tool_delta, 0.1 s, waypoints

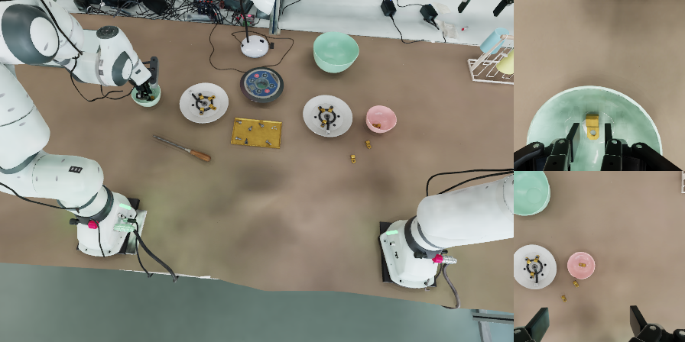R 595 535 698, -1 100 -2, 99 0 -13, 88. L -449 1011 791, 2 100 8, 4 8 -100, 30. Camera 1044, 1 92 40, 100 -1 0

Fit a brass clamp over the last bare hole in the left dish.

R500500500 L499500505500500500499
